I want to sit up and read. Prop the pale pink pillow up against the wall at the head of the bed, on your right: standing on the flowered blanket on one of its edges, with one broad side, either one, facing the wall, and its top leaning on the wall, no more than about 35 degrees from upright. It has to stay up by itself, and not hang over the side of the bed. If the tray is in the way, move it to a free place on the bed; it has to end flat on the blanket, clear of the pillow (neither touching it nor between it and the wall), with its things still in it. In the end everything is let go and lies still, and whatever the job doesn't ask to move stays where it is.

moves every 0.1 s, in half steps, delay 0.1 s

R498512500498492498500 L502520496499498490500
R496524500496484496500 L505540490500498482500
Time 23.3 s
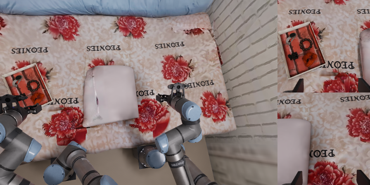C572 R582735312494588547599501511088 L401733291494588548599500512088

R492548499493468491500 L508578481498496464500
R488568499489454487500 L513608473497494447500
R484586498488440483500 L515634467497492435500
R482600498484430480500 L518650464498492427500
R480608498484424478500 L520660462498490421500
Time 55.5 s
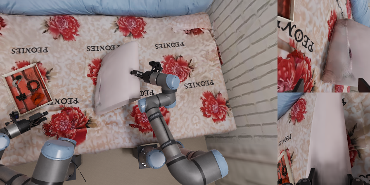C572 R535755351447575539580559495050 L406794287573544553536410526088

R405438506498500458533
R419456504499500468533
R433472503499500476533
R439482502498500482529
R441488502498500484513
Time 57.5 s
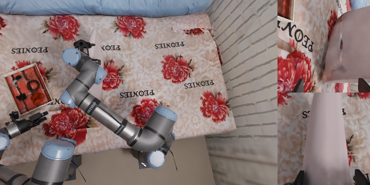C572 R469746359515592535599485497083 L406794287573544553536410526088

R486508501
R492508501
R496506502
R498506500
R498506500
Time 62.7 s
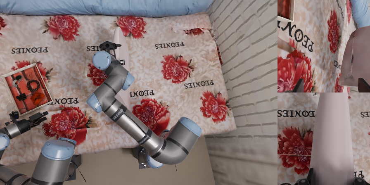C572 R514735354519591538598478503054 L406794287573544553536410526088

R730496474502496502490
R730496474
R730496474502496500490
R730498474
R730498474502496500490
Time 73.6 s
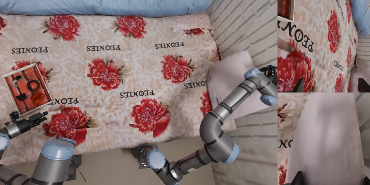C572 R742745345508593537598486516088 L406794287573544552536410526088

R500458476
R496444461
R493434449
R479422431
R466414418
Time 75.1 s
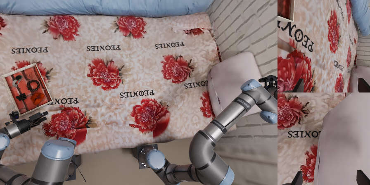C572 R714724318508593537598486516088 L406794287573544553536410526088

R494502497
hold
R502502500
R504502502
R506502503
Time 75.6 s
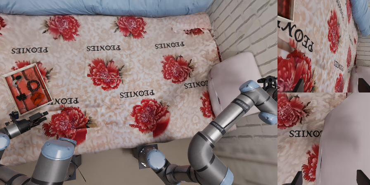C572 R712724318508593537598486516088 L406794287573544553536410526088

R506502503
R504502502
R504504502
R504504500
R504504500
R504504500
R504504500
R504504500
R504504502
R504502502
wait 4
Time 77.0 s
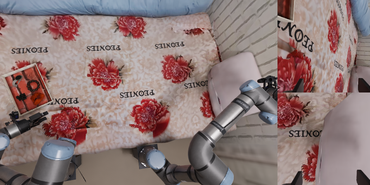C572 R713725318507593537598486515088 L406794287573544553536410526088

hold
hold
hold
hold
hold
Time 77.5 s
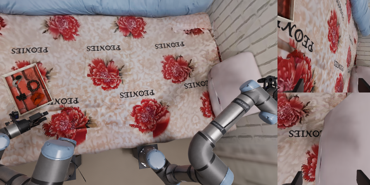C572 R713725318507593537598486515088 L406794287573544553536410526088

done
